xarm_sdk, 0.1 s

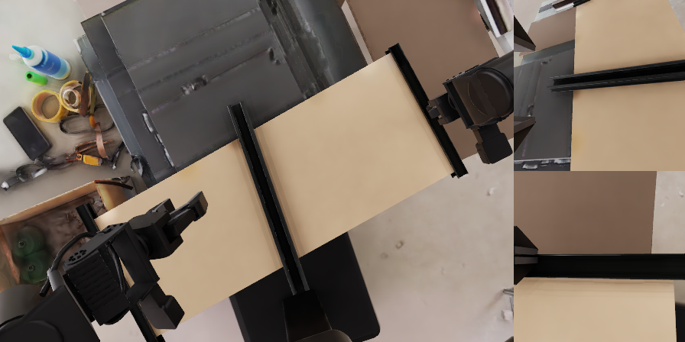R 399 -440 35, 1 -4 -100, -16 99 -4, 3. L 388 108 246, 28 -48 -83, 9 87 -48, 65. Camera 401 -39 910, 0 2 -100, -33 -94 -2
right.set_servo_cartesian([399.2, -439.6, 35.4, -177.8, 0.4, -171.0])
right.set_gripper_position(20)
left.set_servo_cartesian([388.1, 107.6, 245.6, -150.1, 16.8, -176.7])
left.set_gripper_position(522)

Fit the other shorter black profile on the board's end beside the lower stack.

right.set_servo_cartesian([398.8, -438.2, 34.6, -178.8, 0.3, -171.0])
right.set_gripper_position(128)
left.set_servo_cartesian([388.3, 107.8, 245.4, -150.0, 16.8, -176.7])
left.set_gripper_position(533)
